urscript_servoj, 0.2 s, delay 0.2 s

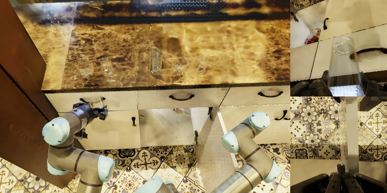R joints 32 -104 99 -88 -87 -57, 338 -459 -239, 7 0 -100, 0 100 0, 0. L joints 72 -117 91 -110 -92 2, 438 186 16, 68 -25 -69, 34 94 0, 59. Camera -41 -1 860, 52 -2 -85, -4 -100 -1
servoj([0.5586, -1.8178, 1.7260, -1.5301, -1.5140, -1.0010]) # right
rq_move(255) # right
servoj([1.2527, -2.0451, 1.5828, -1.9270, -1.6064, 0.0331]) # left
rq_move(84) # left

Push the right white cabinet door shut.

servoj([0.5917, -1.8653, 1.7613, -1.5163, -1.5155, -0.9684]) # right
rq_move(254) # right
servoj([1.2960, -1.9988, 1.4934, -1.8744, -1.6110, 0.0373]) # left
rq_move(201) # left
